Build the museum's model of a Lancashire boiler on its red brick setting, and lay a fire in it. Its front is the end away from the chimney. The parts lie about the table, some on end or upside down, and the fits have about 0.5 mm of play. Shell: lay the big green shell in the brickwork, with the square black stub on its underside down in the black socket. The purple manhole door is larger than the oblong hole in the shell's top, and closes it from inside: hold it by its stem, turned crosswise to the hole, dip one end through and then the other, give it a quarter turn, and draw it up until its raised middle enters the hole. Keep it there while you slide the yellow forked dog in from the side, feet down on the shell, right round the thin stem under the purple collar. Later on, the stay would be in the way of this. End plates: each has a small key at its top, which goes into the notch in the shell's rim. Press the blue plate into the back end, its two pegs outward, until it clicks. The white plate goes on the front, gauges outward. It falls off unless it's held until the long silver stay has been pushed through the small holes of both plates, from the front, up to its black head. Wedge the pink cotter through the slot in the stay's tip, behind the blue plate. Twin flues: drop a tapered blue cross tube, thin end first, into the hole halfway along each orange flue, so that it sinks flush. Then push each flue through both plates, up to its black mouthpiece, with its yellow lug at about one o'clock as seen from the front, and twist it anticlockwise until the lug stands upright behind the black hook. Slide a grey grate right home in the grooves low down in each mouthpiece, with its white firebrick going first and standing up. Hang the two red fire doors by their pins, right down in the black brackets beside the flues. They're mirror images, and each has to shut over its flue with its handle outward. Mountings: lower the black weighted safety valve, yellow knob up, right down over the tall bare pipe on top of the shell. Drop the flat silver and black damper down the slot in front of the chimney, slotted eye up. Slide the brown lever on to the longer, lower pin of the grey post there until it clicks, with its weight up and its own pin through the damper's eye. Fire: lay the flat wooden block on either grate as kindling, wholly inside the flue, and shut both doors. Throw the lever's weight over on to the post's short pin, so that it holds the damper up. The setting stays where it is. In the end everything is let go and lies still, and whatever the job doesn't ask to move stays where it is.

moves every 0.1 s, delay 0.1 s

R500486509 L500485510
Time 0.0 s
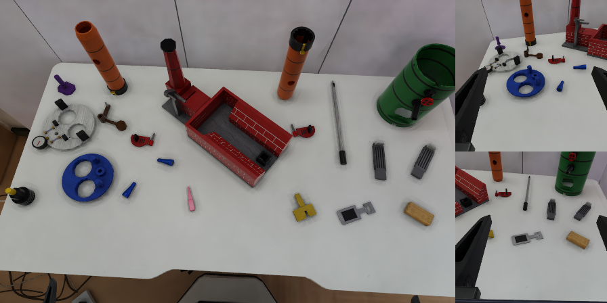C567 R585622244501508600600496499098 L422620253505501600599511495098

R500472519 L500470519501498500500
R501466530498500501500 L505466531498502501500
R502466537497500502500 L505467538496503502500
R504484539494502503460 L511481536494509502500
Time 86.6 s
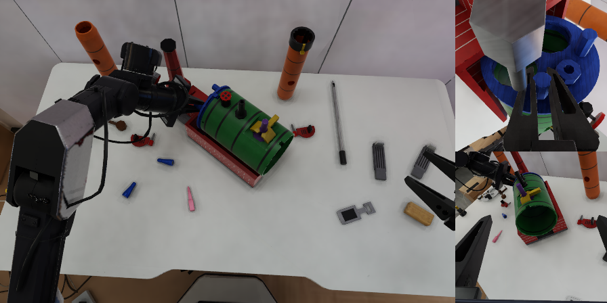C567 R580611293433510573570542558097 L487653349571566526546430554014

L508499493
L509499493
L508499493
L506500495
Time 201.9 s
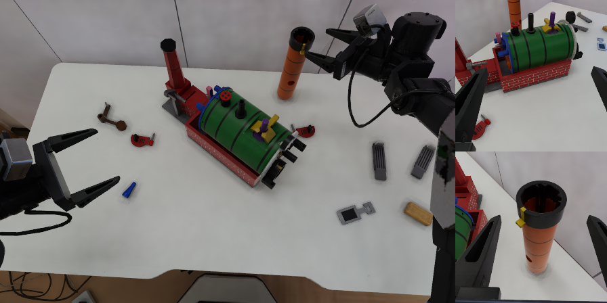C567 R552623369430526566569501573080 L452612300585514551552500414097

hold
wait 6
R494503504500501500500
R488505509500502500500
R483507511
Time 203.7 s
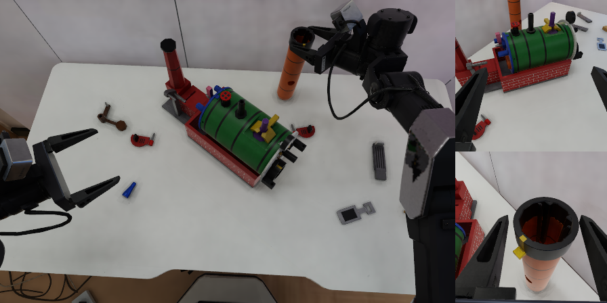C567 R544626376431526567570500572060 L452612300585514551552500414097

R501500500499500500460
R500500500499500500460
R500499500500500500460
R502489500500501500490 L496514498495494501460
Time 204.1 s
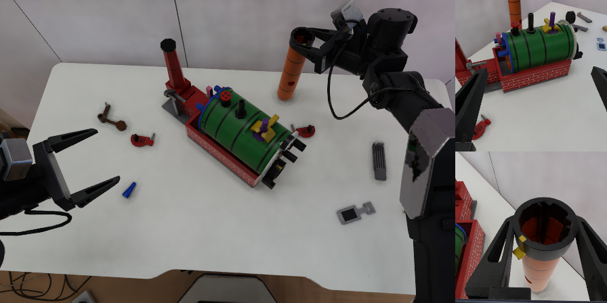C567 R544626376431527567570501571054 L452612300585514551552500414097

R505478499499502500490 L491528497490488503460
R515478496495508501490 L490535494487487505460
R525477493494513501490 L491535493486488506478
R529480490493514500490 L492535493486489507491
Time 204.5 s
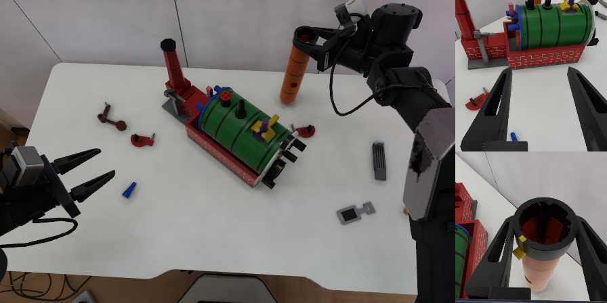C567 R547623374436532570575506566054 L448622300574526562565493424049

R532485490491515500490 L492536493486490507500
R532490489490516500490 L491537493486491508500
R530491487490516499490 L491538493486491509500
R528491484491516500490 L494532494488494508500
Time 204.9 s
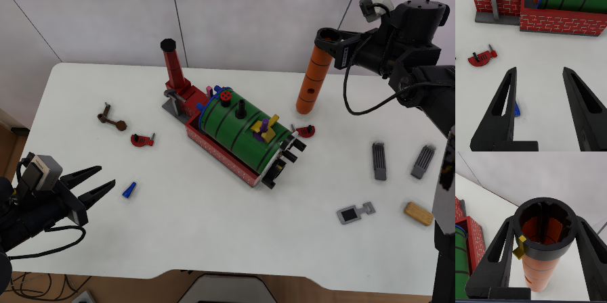C567 R558621370452543577587514546054 L443636299560546566577490438044

R527490482491515501490 L497524494490497506500
R525492475491515501490 L496520496492497505500
R524493471491516502490 L496519497493497505500
R517494466492514503490 L497519497493498505500
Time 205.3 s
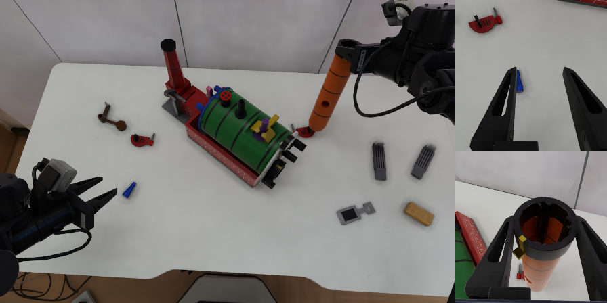C567 R567620363467553578594520526054 L441644297551558564582489444044

R511495463493511503490 L498517497493499505500
R507496467495509503490 L498514498495499504500
R502496467495508503490 L498512499496499504500
R498497465495508503490 L498513498495499504500
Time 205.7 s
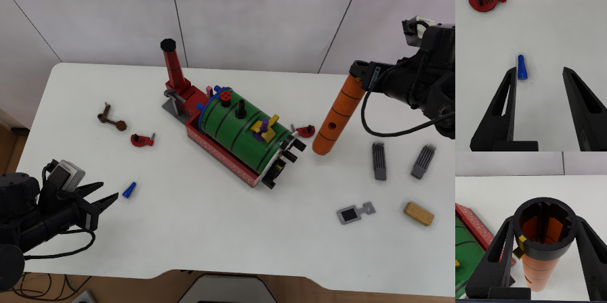C567 R573621348480562576596527503054 L439651296544567560585491448044

R493497463495507504490 L498514497494499504500
R494496476498504502490 L499509499496500503500
R491496478497503501490 L499509499497500503500
R488497472495505502490 L498512499497499504500
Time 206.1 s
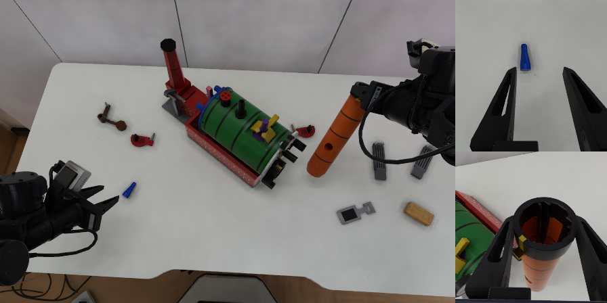C567 R571622336485566573595531492054 L438655296540572557586493449044

R483497465494504502490 L498515498495499505500
R488496477497502501490 L500510498496500503500
R487498479497502501490 L500509498496501503500
R483500475496503501490 L498511499496500504500
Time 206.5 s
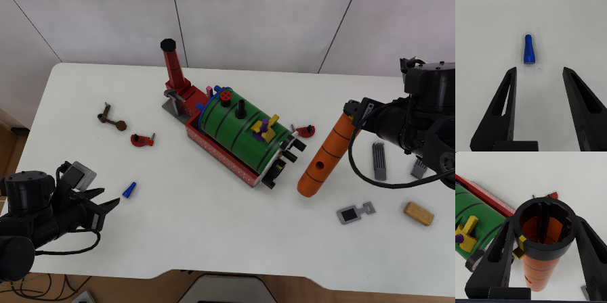C567 R566622326486571569594532486054 L437659295535576554587495451044

R477500468495502501490 L497514498495499504500
R484498480 L499510498497500503500
R483502483499502503490 L500510500497500502500
R479508481498505506490 L501512501497500503500
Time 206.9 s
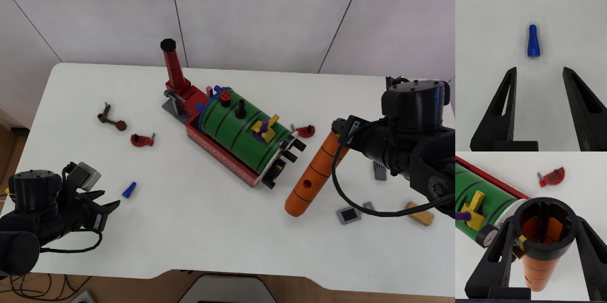C567 R559624317489575565592533478054 L436663295531580551588497452044

R472511475497504507490 L501515502497500503500
R481505485499502504490 L501509501
R482506487500503505490 L500510501498500502500
R478510486500506509490 L500512502497500503500
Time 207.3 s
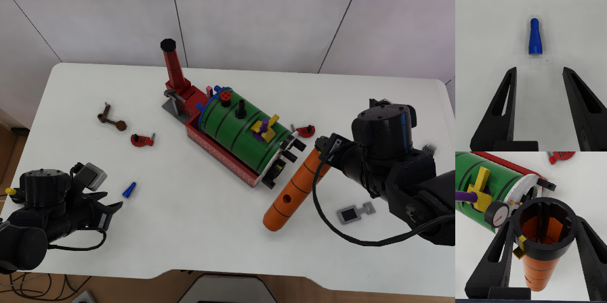C567 R551628310487576563587539471054 L436667295528583549588499452044

R472515481499505509490 L501515502496500503500
R472518482498506510490 L501509501
R472519484498506511490 L501504500
R476518487499505509490
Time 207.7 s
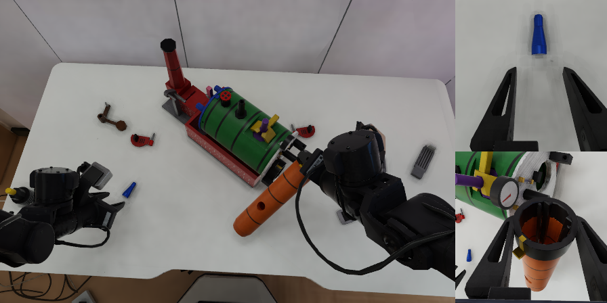C567 R543634304484576563579549462054 L436670296525585546588500452044

R476519486499506510490
R474521486498507512490
R478516489498504509490
R478517489498505510490
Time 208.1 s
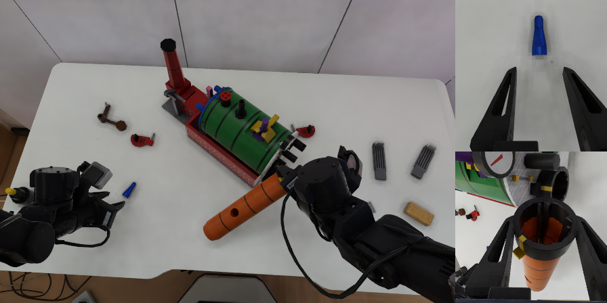C567 R534642299479574564565559453054 L436670296525585546588500452044

R475519489498508513490
R479515491498504509490
R480518490497504509490
R476519490497508514490
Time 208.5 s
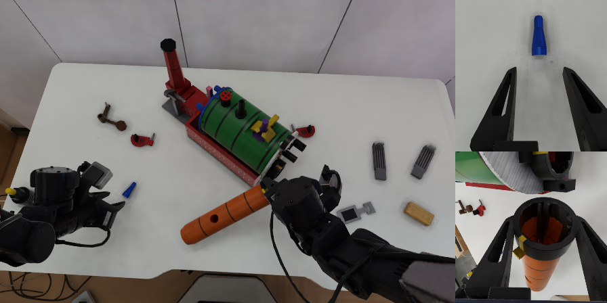C567 R525649295474573563553565446054 L436670296525585546588500452044

R480514492499505509490
R483515492498503507490
R482513494498506510490
R481512494498505510490
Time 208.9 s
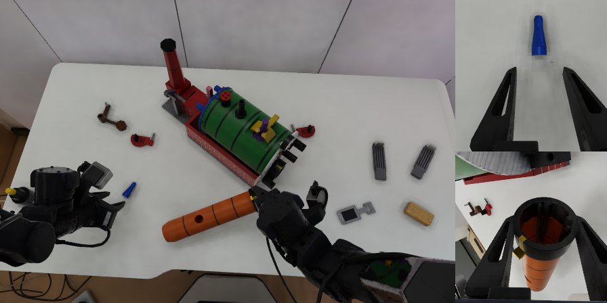C567 R519656292470571563537570439054 L436670296525585546588500452044

R488509495498502506490
R490506497499502505490
R489505498499503506490
R488505498499502506490
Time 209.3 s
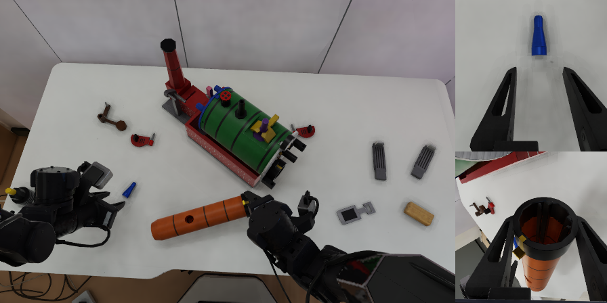C567 R514660290467570563526571435054 L436670296525585546588500452044

R491504498499502505490
R492503499500502504490
R492502499500501504490
R492503499500502504490
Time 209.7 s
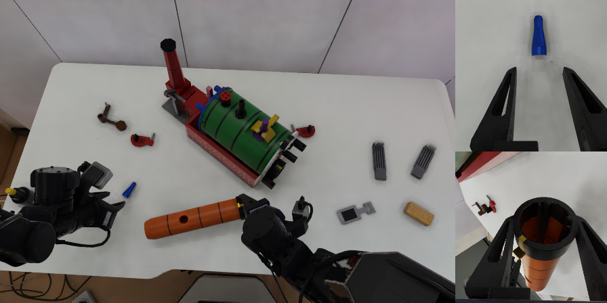C567 R511663289465569563519572433054 L436670296525585546588500452044

R492502499499502504490
R493501499500501503490
R495498501
R496497502
